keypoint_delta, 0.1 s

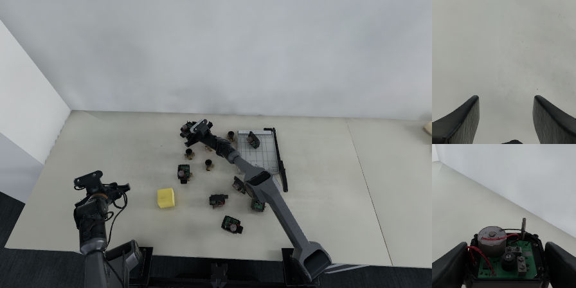R -129 898 669, -71 27 65, 67 0 74, 64. L -376 766 306, -26 77 59, 92 0 40, 45. Camera 937, 0 84 54, 100 0 0

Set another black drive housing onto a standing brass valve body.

R499500499509498510491498491 L500500500504500502496500498
